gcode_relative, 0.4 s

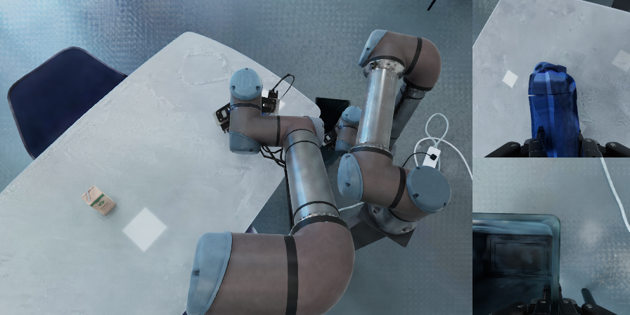R 268 -649 308, 4 -6 -100, -50 86 -7, 6. L 526 -275 813, 12 -24 -96, -44 85 -27, 34. Camera 236 194 1740, 24 -33 -91, -81 -58 0

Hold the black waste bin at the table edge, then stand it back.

T1 G91 G1 X33.3 Y-26.1 Z80.2 A0.0 B0.0 C11.4 S0.2
T2 G91 G1 X0.2 Y-0.3 Z0.8 A0.0 B0.0 C0.0 S0.3
